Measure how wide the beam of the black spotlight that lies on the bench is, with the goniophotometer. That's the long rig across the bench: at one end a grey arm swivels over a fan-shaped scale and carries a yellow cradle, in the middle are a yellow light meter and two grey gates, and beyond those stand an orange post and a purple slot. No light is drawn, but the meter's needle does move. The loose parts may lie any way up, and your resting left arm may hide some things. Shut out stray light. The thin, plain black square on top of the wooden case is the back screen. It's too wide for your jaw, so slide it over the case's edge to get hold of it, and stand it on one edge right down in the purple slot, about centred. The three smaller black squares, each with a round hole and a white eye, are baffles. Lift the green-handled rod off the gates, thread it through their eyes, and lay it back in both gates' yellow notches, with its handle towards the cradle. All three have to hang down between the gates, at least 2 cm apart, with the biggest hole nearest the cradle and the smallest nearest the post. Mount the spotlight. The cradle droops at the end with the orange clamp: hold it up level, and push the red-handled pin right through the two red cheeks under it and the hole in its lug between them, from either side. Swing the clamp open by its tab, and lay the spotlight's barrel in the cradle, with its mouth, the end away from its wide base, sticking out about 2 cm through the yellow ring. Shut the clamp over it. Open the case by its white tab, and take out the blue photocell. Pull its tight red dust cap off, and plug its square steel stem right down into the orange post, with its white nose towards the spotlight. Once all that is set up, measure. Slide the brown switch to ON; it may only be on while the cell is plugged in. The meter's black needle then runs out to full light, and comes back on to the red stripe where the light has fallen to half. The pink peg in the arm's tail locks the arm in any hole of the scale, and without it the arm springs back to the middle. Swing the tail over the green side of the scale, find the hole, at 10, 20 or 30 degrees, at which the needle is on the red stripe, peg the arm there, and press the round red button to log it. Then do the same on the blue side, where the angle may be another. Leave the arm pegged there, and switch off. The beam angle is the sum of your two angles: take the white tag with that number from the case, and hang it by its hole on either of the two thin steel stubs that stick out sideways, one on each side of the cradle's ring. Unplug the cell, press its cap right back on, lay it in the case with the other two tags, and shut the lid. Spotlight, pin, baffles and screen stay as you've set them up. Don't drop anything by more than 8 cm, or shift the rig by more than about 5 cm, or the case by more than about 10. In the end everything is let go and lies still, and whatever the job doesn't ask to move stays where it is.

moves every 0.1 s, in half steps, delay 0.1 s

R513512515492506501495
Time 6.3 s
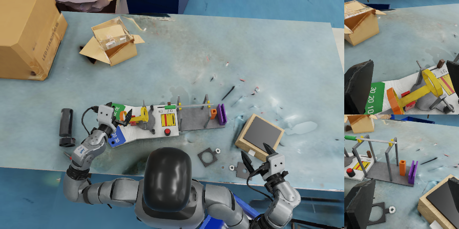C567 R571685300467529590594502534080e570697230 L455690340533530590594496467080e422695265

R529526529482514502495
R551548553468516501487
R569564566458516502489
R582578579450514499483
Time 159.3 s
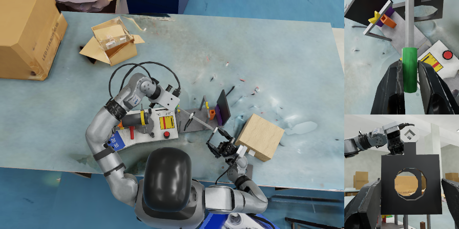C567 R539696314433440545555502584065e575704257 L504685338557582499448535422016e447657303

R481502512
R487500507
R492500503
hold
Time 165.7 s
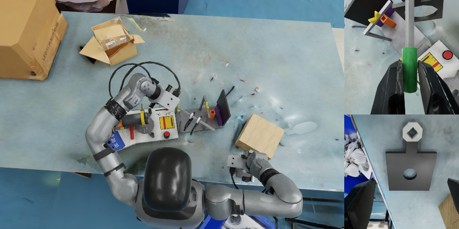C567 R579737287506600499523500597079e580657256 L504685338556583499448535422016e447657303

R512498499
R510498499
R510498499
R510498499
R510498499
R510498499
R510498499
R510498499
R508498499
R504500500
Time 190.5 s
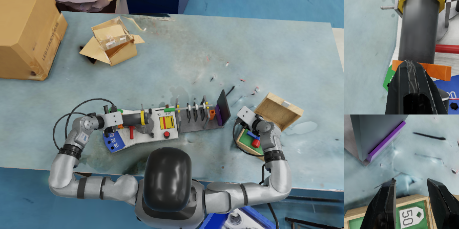C567 R578721338479583552558467575033e582674269 L450712336550575543521538410000e422667270

R568530435434500464500 L491516495494496503500
R565514442443506467500 L491516495494496503500
R561504448451512471500 L491516495494496503500
R549496463466514477500 L491516495494496503500
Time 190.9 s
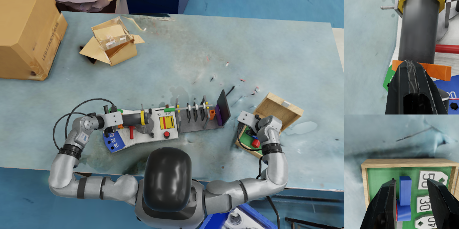C567 R587727327495599516552488584033e581674274 L450712336550575543521538410000e422667270

R538492478476512484500 L493516495494496503500
R526488494491510491500 L493516495494496503500
R516484504501506494500 L491516495494496503500
R509482511506504497500 L489516495494496503500
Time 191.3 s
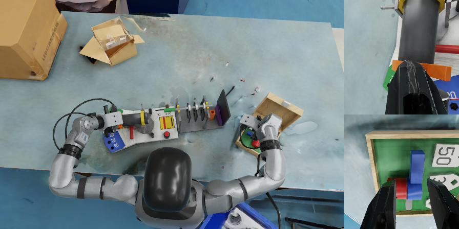C567 R590728322502600504555495583033e580675276 L450712336550575543522538410000e422667270

R507482513506504497500 L491516495494496503500
R507484513506502497500 L491516495494498503500
R506484516508502497500 L491516495
R506482516508502497500 L491516495494498503500
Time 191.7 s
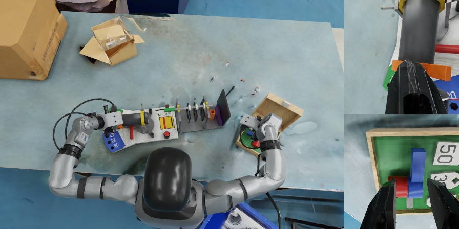C567 R591728322503600503555496583033e580675276 L450712336550575543521538410000e422667270

R506482516508502499500 L491518495494496503500
R505484514508504499500 L491518495494496503500
R506482516508504499500 L491518495494496503500
R506482516508504499500 L491518495494496503500
R506482516508502499500 L491516495494496503500
R506482516508502499500 L491516495494496503500
R506494522512502497500 L491518495494496503500
R509506527514502495500 L491516495494496503500
R506502526512502497500 L491516495494496503500
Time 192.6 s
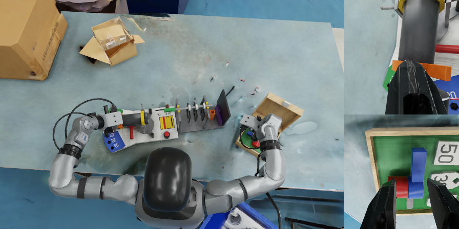C567 R591730322504600504555495583033e580675276 L450712336550575543521538410000e422667270

R504490522510502499500 L491516495494496503500
R510482517510502497500 L491516495494496503500
R508482517510502497500 L491516495494496503500
R506482518508502497500 L491516495494496503500
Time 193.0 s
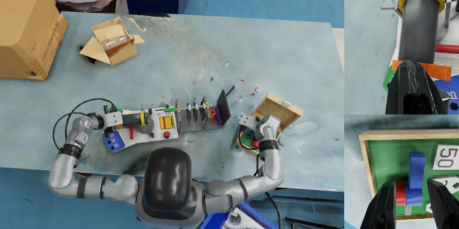C567 R591731323504600505555494583033e580676277 L450712336550575543521538410000e422667270

R506480518508502499500 L491516495494496503500
R508482517508502499500 L491516495494496503500
R506482518508502499500 L491516495494496503500
R506482518510502499500 L493516495494496503500
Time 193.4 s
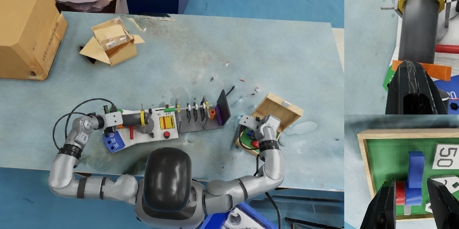C567 R591731323504600505555493583033e580676277 L450712336550575543521538410000e422667270

R504482518510502499500 L491516495494496503500
R504482518508502499500 L491516495494496503500
R504480518508502499500 L491516495496496502500
R504480516508504499500 L491516495494498503500
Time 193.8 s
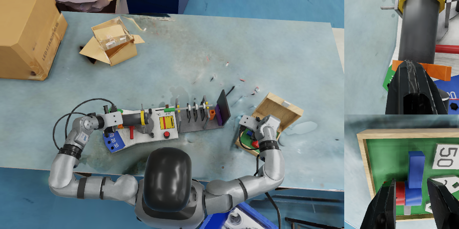C567 R591731323504600505555493583033e580676277 L450712336550575544522538410000e422667270

R504480518508502499500 L491516495494498503500
R506480518508502499500 L491518495494496503500
R506480518508502499500 L491518495494496503500
R506480518510502497500 L491518495494496503500
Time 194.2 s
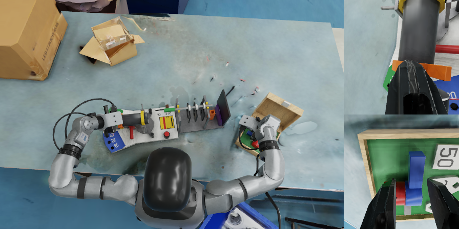C567 R591731323504600505555494583033e580676277 L450712336550575544522538410000e422667270

R504480518510502497500 L491516495494496503500
R506480518508502499500 L491518495494496503500
R506482518508504499500 L491518495494496503500
R508482517508504499500 L491516495494496503500
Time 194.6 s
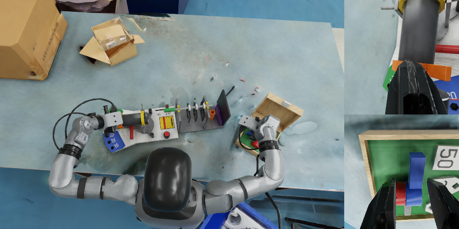C567 R591731323504600505555494583033e580676277 L450712336550575544522538410000e422667270

R504482518510502499500 L491516495494496503500
R504482518508502499500 L491516495494496503500
R504490522510502499500 L491516495494498503500
R507498527512504499500 L491516495494498503500
R507502527512504497500 L491516495494496503500
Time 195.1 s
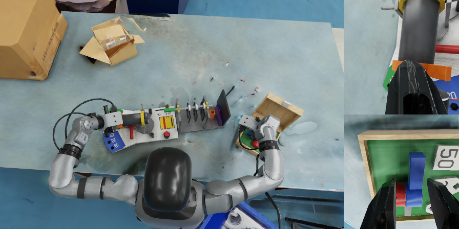C567 R591732324503600506555493583033e580677277 L450712336550575543521538410000e422667270

R508500521510504497500 L491518495494496503500
R510492517510504497500 L491518495494496503500
R508488517508504499500 L491516495494496503500
R506484518508502499467 L491518495494496503500
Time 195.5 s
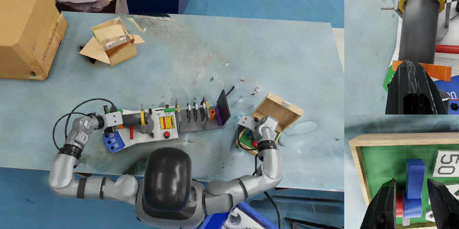C567 R591734324504600507555492583033e580678277 L450712336550575543521538410000e422667270

R506482518508502499467 L491516495494496503500
R506480518508502499482 L491516495494496503500
R506480518508502499485 L491516495494496503500
R506480518508502499485 L491516495494496503500
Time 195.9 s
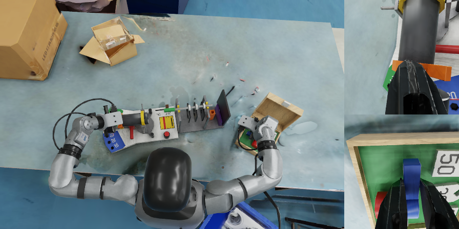C567 R591734324504600507555492583016e580678277 L450712336550575543521538410000e422667270

R506480518508502499485 L491516495494496503500
R506480518508502497490 L491516495494496503500
R506480518508502497490 L491516495494496503500
R506480518510502497490 L491516495494496503500
R506480518510502499490 L491516495494496503500
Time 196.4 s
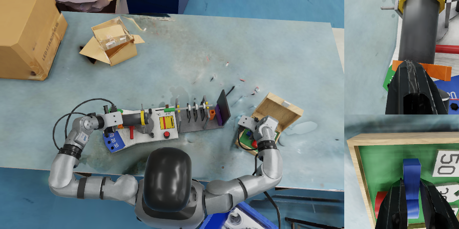C567 R591734324504600507555492583016e580678277 L450712336550575543521538410000e422667270

R506482518508504499490 L491516495494496503500
R506482518508504499490 L491516495494496503500
R506482518508504499490 L491516495494496503500
R506480518508502499490 L491516495494496503500
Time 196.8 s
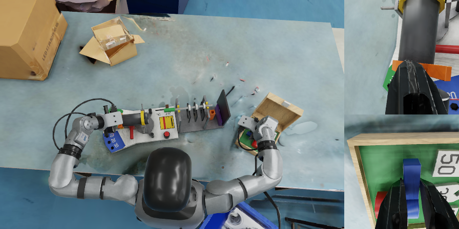C567 R591734324504600507555492583016e580678277 L450712336550575543521538410000e422667270

R504480518508502499490 L491516495494496503500
R506460518508502499490 L493498495496498502500
R506440518508504499490 L495478494
R498424516510498501490 L508460497504502496514
R491420515515494505490 L523442506513506491507
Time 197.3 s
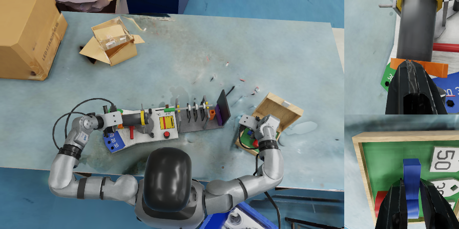C567 R591729324504600507555492583016e580676276 L450710335549576543522537410002e422667269

R465434515520476518490 L561444506528510475512
R442446520527462532490 L589446506537514464508
R415460516529450547490 L618456497546518453520
R403458515529446555490 L627466488547520449516
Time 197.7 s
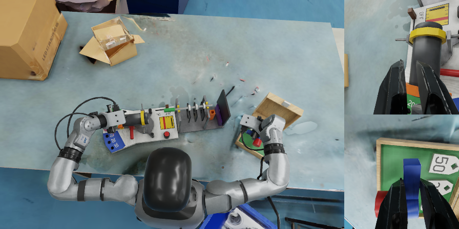C567 R584723322487598512540494591016e582673272 L462700337564556553524551417020e422668269

R395454514528452564490 L630480474549520447524
R393452512525460570490 L631488463551522445517
R385446517525476576490 L626504448549522447517
R383440519524488580490e500512500 L621512438547520447510
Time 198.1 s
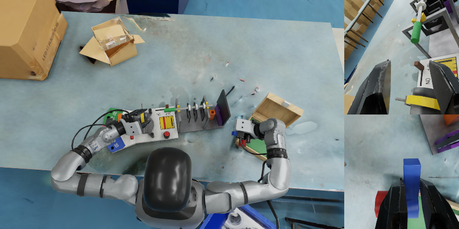C567 R565720321446584512518497598016e582675269 L486700333583516554532565431045e424671278

R383432519524506580490e503502486 L608522429546520451506
R381430519524518580490 L594526431544516456500e544596584
R385428517523532576490 L569526443541510466500e543598552
R386416523529540574490 L556512458541506470500
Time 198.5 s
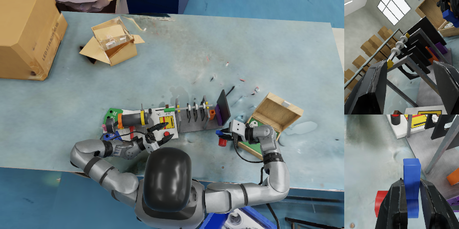C567 R546715320417551524528500596016e583677265 L505707320588483545544567440049e431682294

R396414524530550563490 L539506470534504481500
R402412523534554559490 L526512475523502486500
R418416520533550547490 L509508485512500495500
R431422517532544539490 L503504492506502497500
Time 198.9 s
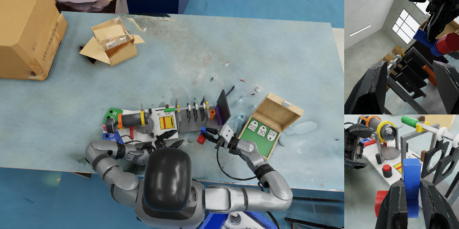C567 R529706322418517555556503583016e584679259 L512709316586467539550571450049e436693298

R451438513526532524490 L498500496
R465454507522526516490 L499500494
R480472506513514507490 L499498492
R490482503508506503490 L499498492
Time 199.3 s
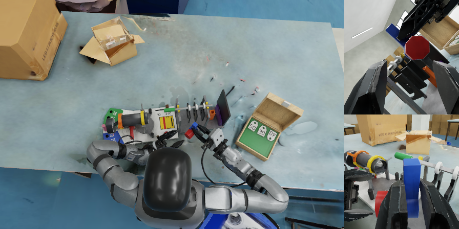C567 R521699323428502569569503572016e583684258 L511709316586466539550571451049e437694298

R498488504506500499490 L499498492
R498486504508500499490 L499498492
R498486504508500499490 L499498492
R498486504506500501490 L499498492
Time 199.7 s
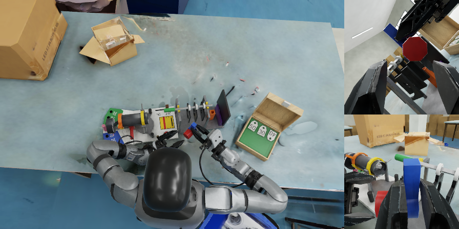C567 R521699323429502570570502571016e583684258 L511709316586466539550571451049e437694298

R498486504506500501490 L499500492
R498486504506500501490 L499500494
R498486504506498501490 L500500496
R498486504506498501490 L500502496
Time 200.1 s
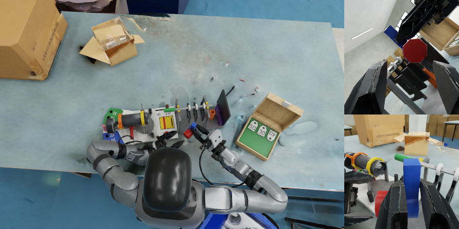C567 R521699323429502570570502571016e583684258 L511708316586466538550571451049e437694298

R501486506506500501490 L500502496
R501486506506500501490 L500502496
R501486506506500501490 L500502496
R501486506506500501490
R501486508506502501490
R501486508506502501490
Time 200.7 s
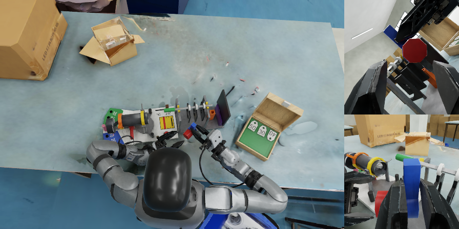C567 R521699323428502570570502572016e583684258 L511709316586466538550571451049e437694298

R501486506
R500488504
R500488504
R500488504 L516496504500504498500
R500488504 L533492509498506498500
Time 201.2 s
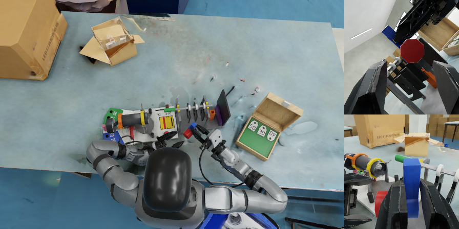C567 R521699323428502570570502571016e583685258 L512708315586466537550571450049e438694299

R500488504 L537492513
R500488504 L530490519500500498500
R500488504 L522492518
R500492502 L520492516
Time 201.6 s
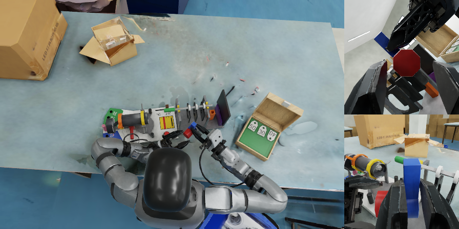C567 R521698324428501570570501572016e583685258 L518707316587465534549570448049e441694301

R500496502 L511494513
L507498511
L503498508500498502460
L501498508500498500460
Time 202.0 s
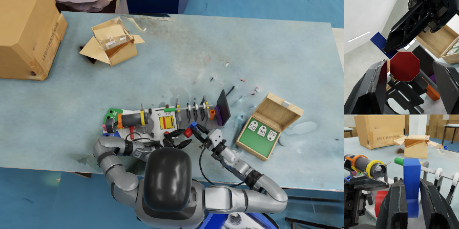C567 R521698324428501570570501572016e583684258 L519706317587465535549570448037e442695301

L502498504500498500463
R498496500 L504502500500500500471
R498496500 L504502502500500502471
R498496500 L504502500500500502471
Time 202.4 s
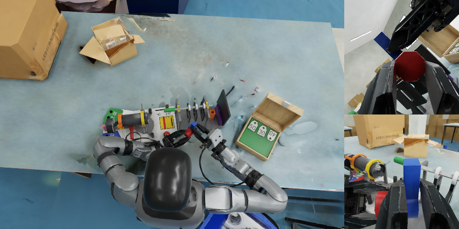C567 R521698324429501570570501571016e583685258 L519706318587465535550570449029e442694301

R498496498 L493502491
R498496498 L482502480
L473502472
R504500504 L473504466
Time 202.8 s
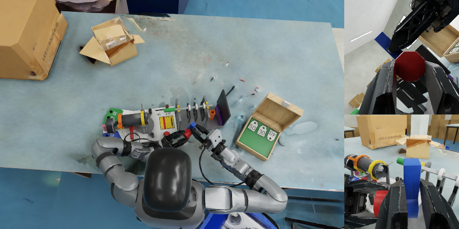C567 R520698323427500568568501573016e583685258 L516705316587465535550571450029e439693300

R507502507 L473506468
L475502470
R500504500 L486502481
R500506498 L495502488
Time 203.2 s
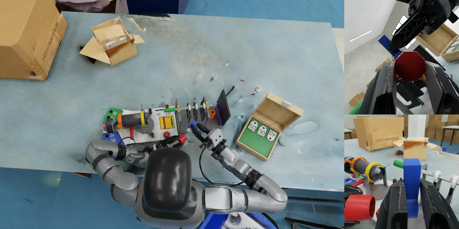C567 R521697324429499570570501571016e583685258 L512706311587465536549571449029e436693298

R500506498 L500502496
R500506498
R500506498
R500506498
R500506498
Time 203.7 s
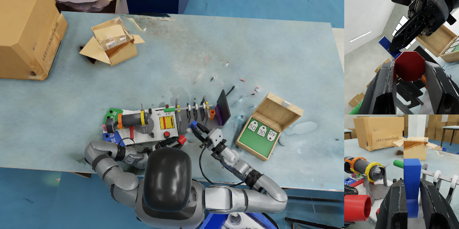C567 R521697324429499570570501571016e583685258 L512706311587465535549571449029e436692297

R500504498
R500504498
hold
hold
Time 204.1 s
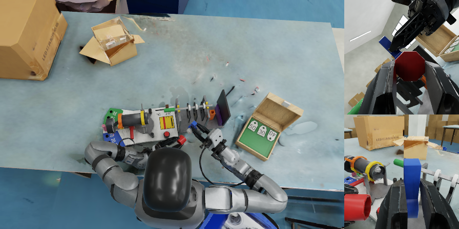C567 R521697324429499570570501571016e583684258 L512706311587465536549571449029e435692297

hold
R516506496500510500490 L494508497491502509490
R533508493498520500490 L485516495481502516490
R565508490500542500490 L469532489466506527490
R588506492502558502490 L456544486455510534490
R610508514504568500490 L436560480447524535490
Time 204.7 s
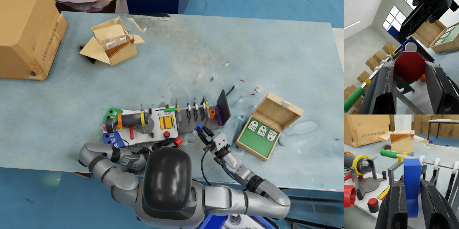C567 R532702322447504585585503553016e583682253 L506711310591485538537569438029e431687294

R620504537506570497490 L421572475443534532490
R601506553504556496490 L413576474447544533490
R577510553500542496490 L410572478455546536490
R542510560498524498490 L420560482464542546490
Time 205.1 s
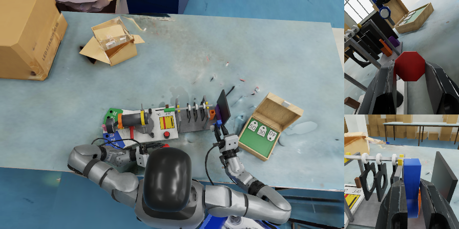C567 R549702330479501598598500521016e583683252 L492724305598515514505551414029e427680290

R518512565496512498490 L428554485469534555490
R502514564496504498490 L443546487472524563490e485460473
R498520558494502499490 L449548487470516569490e480464460
R495518553 L459540490475508571490
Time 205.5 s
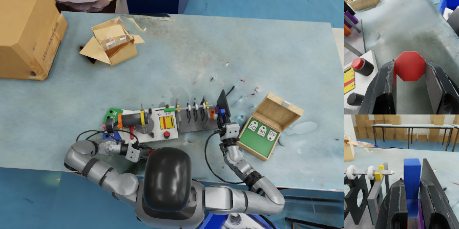C567 R551702342484500599599500516016e582690258 L480733302586550491473531409029e427674289

R495514549 L473530493478510566490
R499510530 L477526490480504560490
R501508512 L477526486479502554490
R502504502 L481518490484498542490
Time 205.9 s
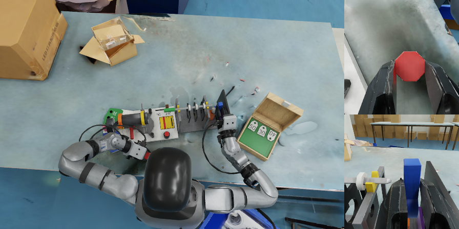C567 R550704348485503599599499515016e580693263 L477736301562576481460509409029e425669285

L483516494487498531490e502502504
L490508499492498517490e498508500
L499500506499498506490
L501494514
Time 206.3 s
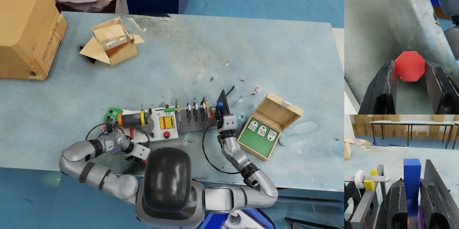C567 R550704348485503599599499515016e580693263 L475738299552582476460498408029e425669285

L501496508
L501498506
L501498506
L499498506
L501498506
L501498506
L501498506
L501498506
L501498506
L498498504
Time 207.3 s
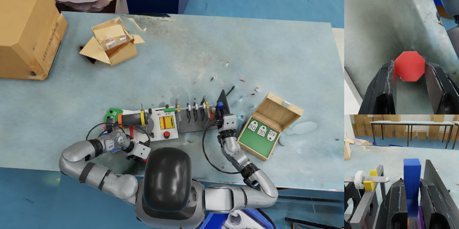C567 R550704348485503599599500515016e580693263 L475738299552582476460499408029e425669285

L498498504
hold
hold
hold
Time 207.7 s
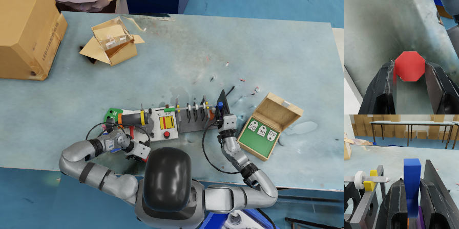C567 R550704348485503599599500515016e580694263 L475738299551582476460499408029e426669286

R497502510 L502508502
R496506520 L502516502
R496512520 L504522502
R497520514496502498490 L502524502
R499514506 L500516500
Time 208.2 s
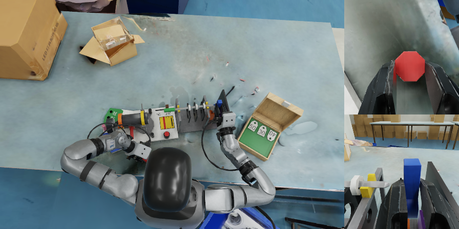C567 R550705351485503599599501515016e579695265 L476741300552582476460499408029e426670287

R498506502 L498508498
L496506498500500502521
L496506498500500502521
L496504498500500502518
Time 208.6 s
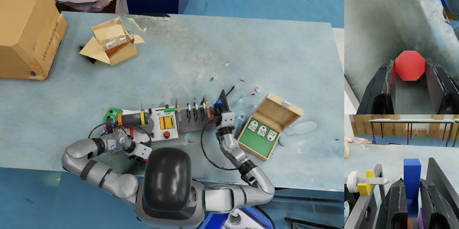C567 R549706351485504599599500515016e579696266 L476742300552582477460499408046e427671288

L496504496
L496504496
L496504498
L498504498
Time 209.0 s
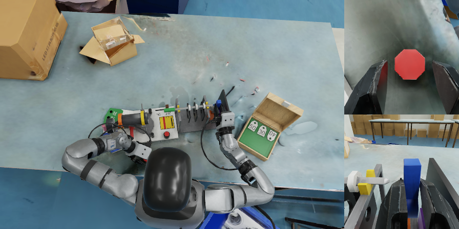C567 R549706351485504599599500515016e579696266 L475742300552582477460499408048e427671288

L498502498
L498502496
L498502496
L498502496
L498502496
L498502496
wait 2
R500504500
R500508500
R500514500
R502514500
R502514498
